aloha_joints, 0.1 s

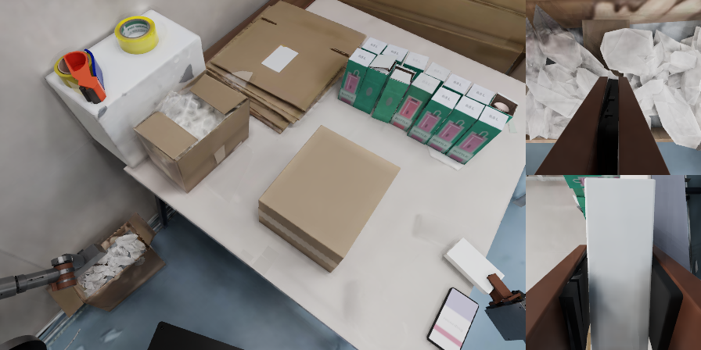R joints -108 49 139 -54 133 88 -11, 487 -692 777, 77 63 0, 0 0 -100, 22. L joints -62 -61 116 -89 4 50 -113, 264 589 354, 19 17 -97, 87 -49 8, 0. Camera 133 -151 1678, 47 14 -87, 29 -96 1
[-1.086, -1.066, 2.030, -1.545, 0.072, 0.869, -1.978, 0.00, -1.883, 0.850, 2.423, -0.934, 2.321, 1.529, -0.187, 0.30]

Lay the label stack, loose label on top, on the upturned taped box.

[-1.056, -1.074, 1.993, -1.641, 0.067, 0.945, -1.950, 0.00, -1.924, 0.837, 2.477, -1.039, 2.325, 1.494, -0.091, 0.00]
